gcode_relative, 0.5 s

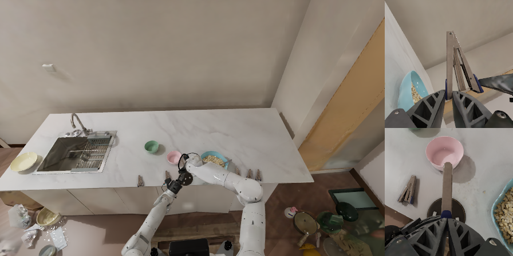R 600 -6 176, 47 20 -86, 39 -92 0, 0. L 600 0 124, 75 -63 23, -40 -15 90, 7. Camera -65 -10 1250, 69 -4 -72, -8 -100 -2

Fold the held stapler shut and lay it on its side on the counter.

T1 G91 G1 X0.0 Y0.5 Z-10.8
T2 G91 G1 X-0.1 Y0.1 Z-0.3 A0.0 B0.0 C0.0 S0.0
